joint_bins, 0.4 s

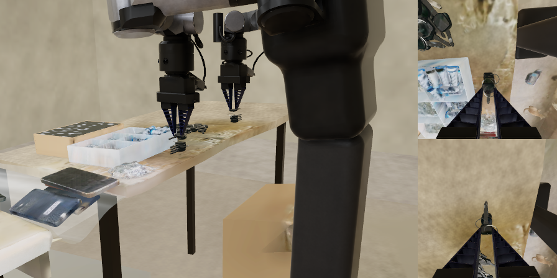R joints -52 -79 47 -96 -88 82 39, 356 -344 53, -5 0 -100, -98 17 5, 22. L joints -85 40 -74 -100 83 86 102, 326 49 52, -4 0 -100, -100 6 4, 22. Camera -235 892 298, 47 -84 -25, -87 -49 0

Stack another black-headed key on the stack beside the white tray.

132 130 130 130 132 122 126 89 132 125 125 131 123 124 127 88
